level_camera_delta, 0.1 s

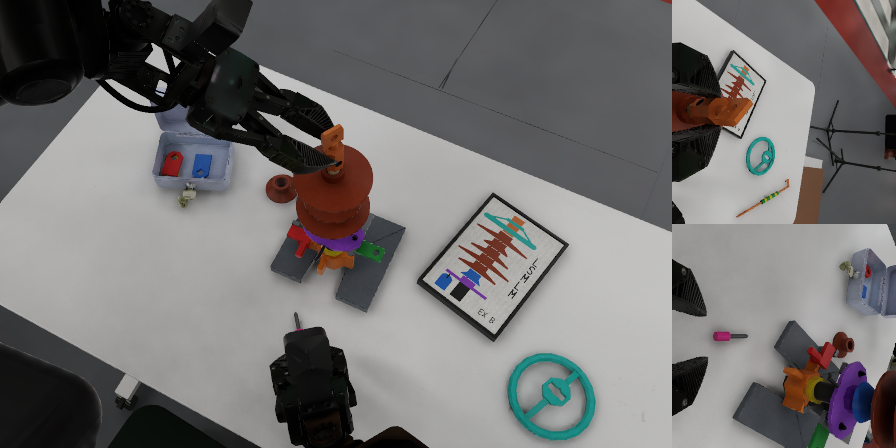R -43 893 251, -15 71 68, 98 0 22, 39. L -8 635 421, 81 56 -16, -20 1 -98, 24. Camera 954, 0 89 46, 100 0 0

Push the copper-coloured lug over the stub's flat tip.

R500500500500500500499 L499507500500500500487
